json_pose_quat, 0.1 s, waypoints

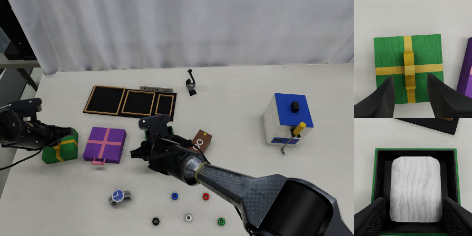R 387 80 36, 52 12 -85, 23 -97 0, 57. L 367 384 84, 36 9 -93, 26 -97 1, 29. Camera 75 18 655, 56 3 -83, 5 -100 0
{"right": {"position": [0.387, 0.080, 0.036], "rotation": [0.033, -0.954, -0.112, -0.275], "gripper": 0.057}, "left": {"position": [0.367, 0.384, 0.084], "rotation": [0.021, -0.973, -0.130, -0.190], "gripper": 0.029}}

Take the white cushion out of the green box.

{"right": {"position": [0.387, 0.078, 0.033], "rotation": [0.033, -0.955, -0.113, -0.273], "gripper": 0.040}, "left": {"position": [0.367, 0.385, 0.085], "rotation": [0.023, -0.973, -0.126, -0.192], "gripper": 0.030}}
